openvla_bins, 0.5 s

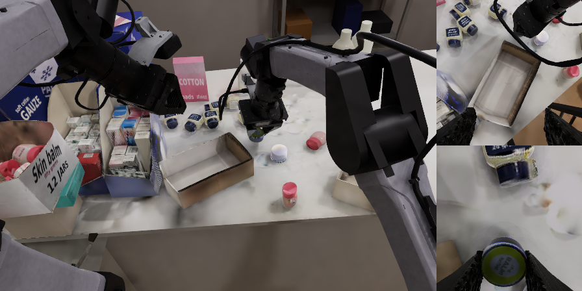R 96 -35 754, -6 54 84, 98 -13 15, 38. L -89 -74 535, 50 28 82, 78 27 -57, 61. Camera 549, -9 -72 -69

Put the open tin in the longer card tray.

136 128 94 110 93 187 71 175 140 160 144 187 150 164
